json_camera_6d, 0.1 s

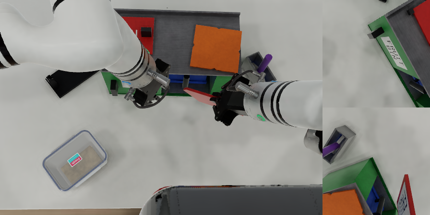R 104 -17 625, -30 -6 95, -41 91 -8, 5. L -6 -32 638, 22 18 96, 53 -84 4, 22. Camera 791, 0 -32 -95
{"right": {"position": [0.104, -0.017, 0.625], "rotation": [0.858, 0.417, 0.300, -0.414, 0.907, -0.079], "gripper": 0.005}, "left": {"position": [-0.006, -0.032, 0.638], "rotation": [-0.817, -0.505, 0.277, 0.534, -0.845, 0.036], "gripper": 0.022}}

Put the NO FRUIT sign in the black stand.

{"right": {"position": [0.045, -0.008, 0.630], "rotation": [0.814, 0.495, 0.304, -0.508, 0.861, -0.042], "gripper": 0.000}, "left": {"position": [-0.006, -0.032, 0.638], "rotation": [-0.818, -0.505, 0.277, 0.534, -0.845, 0.036], "gripper": 0.022}}
